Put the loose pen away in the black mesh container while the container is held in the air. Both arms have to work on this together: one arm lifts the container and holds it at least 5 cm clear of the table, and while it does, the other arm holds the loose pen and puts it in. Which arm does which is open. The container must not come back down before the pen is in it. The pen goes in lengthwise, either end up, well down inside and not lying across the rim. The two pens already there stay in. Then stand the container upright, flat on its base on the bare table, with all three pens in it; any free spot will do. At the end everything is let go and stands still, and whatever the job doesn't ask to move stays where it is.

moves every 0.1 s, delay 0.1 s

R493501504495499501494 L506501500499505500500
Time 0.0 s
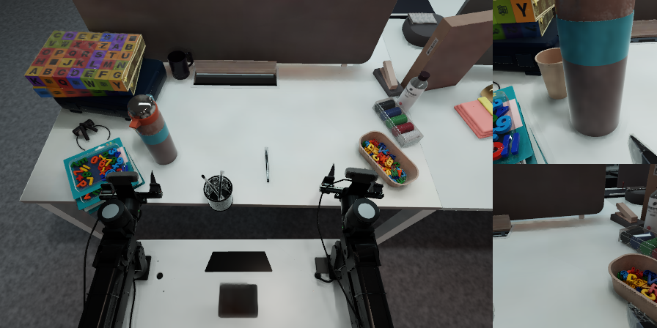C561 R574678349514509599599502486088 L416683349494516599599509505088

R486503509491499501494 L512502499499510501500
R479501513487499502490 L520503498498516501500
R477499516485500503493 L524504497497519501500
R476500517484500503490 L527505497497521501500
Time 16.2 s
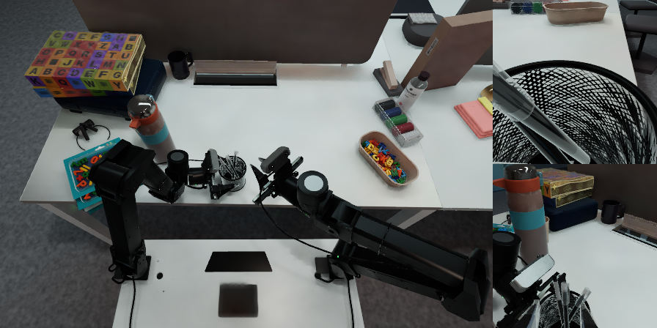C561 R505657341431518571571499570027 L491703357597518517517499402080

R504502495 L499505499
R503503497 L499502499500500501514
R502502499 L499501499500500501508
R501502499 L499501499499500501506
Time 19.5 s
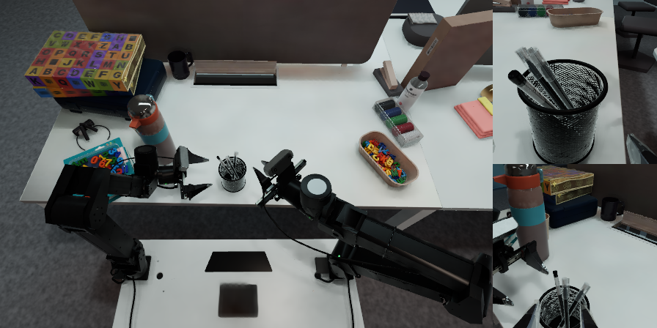C561 R506658339432519570572499570027 L471693353597519517517498402087

hold
hold
hold
hold
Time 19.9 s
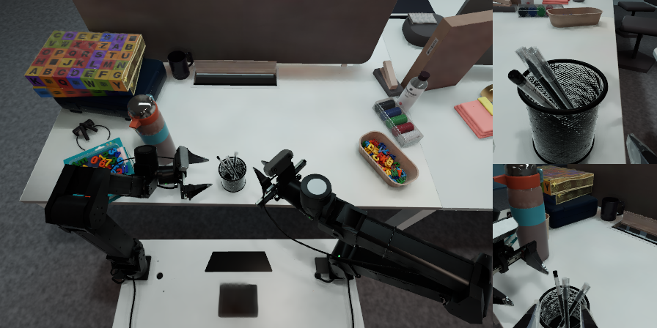C561 R506658339432519570572499570027 L471693353597519517517498402087

hold
hold
hold
hold
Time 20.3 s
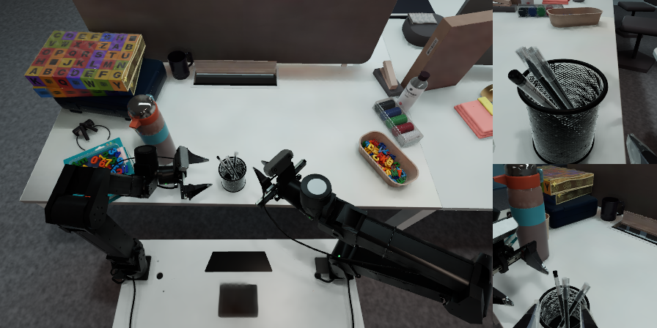C561 R506658339432519570572499570027 L471693353597519517517498402087

hold
hold
hold
hold
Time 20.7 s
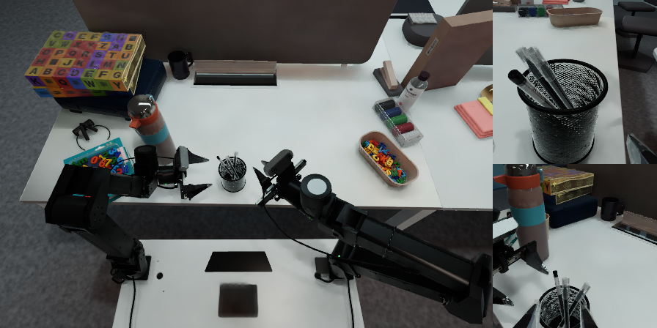C561 R506658339432519570572499570027 L471693353597519517517498402087

done
